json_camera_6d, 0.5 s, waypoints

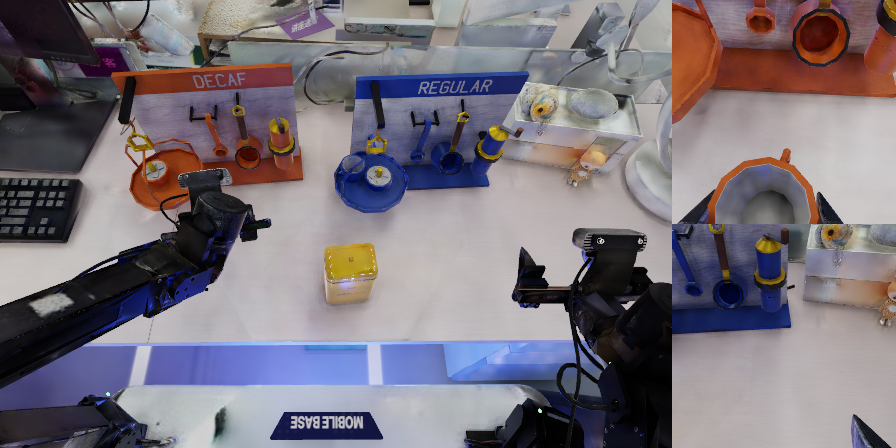R 313 45 563, -1 -59 81, 100 1 2, 87. L -195 -17 690, -11 -39 91, 99 -14 6, 47. Camera 716, 2 -48 -88
{"right": {"position": [0.313, 0.045, 0.563], "rotation": [0.016, -0.809, -0.588, 1.000, 0.006, 0.019], "gripper": 0.087}, "left": {"position": [-0.195, -0.017, 0.690], "rotation": [-0.106, -0.911, -0.399, 0.988, -0.143, 0.063], "gripper": 0.047}}

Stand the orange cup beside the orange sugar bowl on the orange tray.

{"right": {"position": [0.312, 0.045, 0.563], "rotation": [0.016, -0.809, -0.588, 1.000, 0.006, 0.019], "gripper": 0.087}, "left": {"position": [-0.240, -0.077, 0.694], "rotation": [-0.468, -0.727, -0.502, 0.660, -0.665, 0.349], "gripper": 0.031}}
